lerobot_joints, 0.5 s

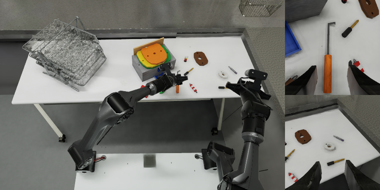R joints -23 44 -41 3 29 -3, 247 -396 287, 81 -35 -48, -39 -92 1, 32. L joints -52 132 -104 20 25 -70, 399 -160 87, 54 -43 -72, -9 -88 46, 44. Camera -141 47 895, 49 -2 -87, -3 -100 1
{"right_j1.pos": -22.9, "right_j2.pos": 44.5, "right_j3.pos": -41.0, "right_j4.pos": 2.6, "right_j5.pos": 29.5, "right_j6.pos": -2.6, "right_grip.pos": 32, "left_j1.pos": -51.5, "left_j2.pos": 131.7, "left_j3.pos": -104.2, "left_j4.pos": 20.0, "left_j5.pos": 25.2, "left_j6.pos": -70.4, "left_grip.pos": 44}

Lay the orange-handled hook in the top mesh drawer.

{"right_j1.pos": -22.9, "right_j2.pos": 44.5, "right_j3.pos": -41.0, "right_j4.pos": 2.6, "right_j5.pos": 29.5, "right_j6.pos": -2.6, "right_grip.pos": 33, "left_j1.pos": -58.6, "left_j2.pos": 139.1, "left_j3.pos": -116.2, "left_j4.pos": 37.1, "left_j5.pos": 42.8, "left_j6.pos": -76.6, "left_grip.pos": 45}
